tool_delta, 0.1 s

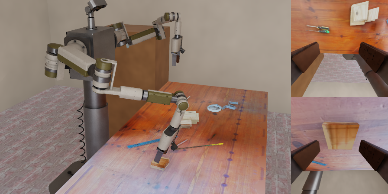R 75 809 1386, -31 94 15, -42 1 -91, 84. L 203 526 2120, -3 100 2, -31 1 -95, 84. Camera 867, 0 34 94, 100 0 0

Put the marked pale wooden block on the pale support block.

R496500488500501501500 L500500500
